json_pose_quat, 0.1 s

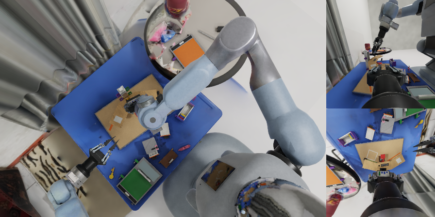R 497 -13 210, 46 -3 -89, 28 95 12, 64. L 441 161 180, 0 -98 -21, -100 2 -8, 20. Camera 267 52 1304, 10 -11 -99, -73 -69 0
{"right": {"position": [0.497, -0.013, 0.210], "rotation": [0.234, 0.154, 0.960, 0.023], "gripper": 0.064}, "left": {"position": [0.441, 0.161, 0.180], "rotation": [0.428, 0.526, -0.573, 0.461], "gripper": 0.020}}

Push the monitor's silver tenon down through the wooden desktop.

{"right": {"position": [0.508, -0.002, 0.207], "rotation": [0.243, 0.109, 0.964, -0.015], "gripper": 0.023}, "left": {"position": [0.440, 0.161, 0.180], "rotation": [0.427, 0.526, -0.573, 0.461], "gripper": 0.019}}
